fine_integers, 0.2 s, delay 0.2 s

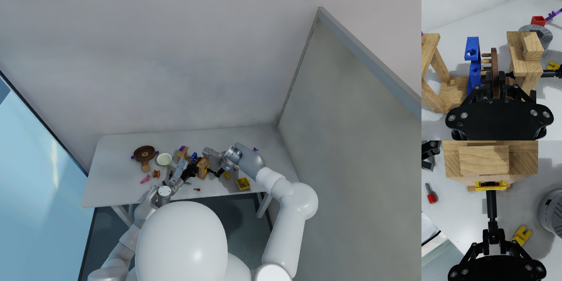R 563 -119 77, 20 28 -94, 85 -53 2, 14. L 602 12 103, 82 -51 -26, -53 -85 0, 7. Camera -57 -51 1142, 63 -3 -78, -3 -100 1
56276,-11890,7666,-25852,-14372,-4654,1381,60159,1215,10257,21669,-6168,16629,743

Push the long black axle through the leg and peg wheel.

57855,-9407,7590,-25846,-14291,-4594,0,60160,1211,10268,21658,-6147,16642,0
